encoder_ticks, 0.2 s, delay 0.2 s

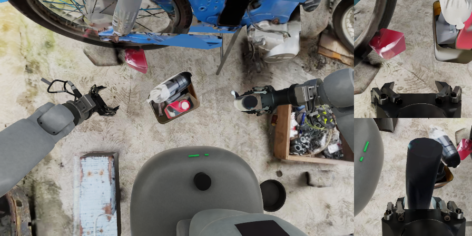R joints -29 37 -10 105 -3 -21 -78, 387 -135 323, -4 51 -86, 98 19 7, 54. L joints -22 -20 107 -88 -56 0 13, 425 352 177, 37 -36 -86, -81 -57 -11, 86. Camera 298 201 1021, 5 -13 -99, 0 -99 13
1722,2469,1931,3239,2016,1804,1162,54,1796,1819,3261,1045,1408,2047,2199,86

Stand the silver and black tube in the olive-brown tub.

1784,2590,1917,3128,2189,1716,1196,13,1796,1819,3261,1045,1408,2047,2199,87
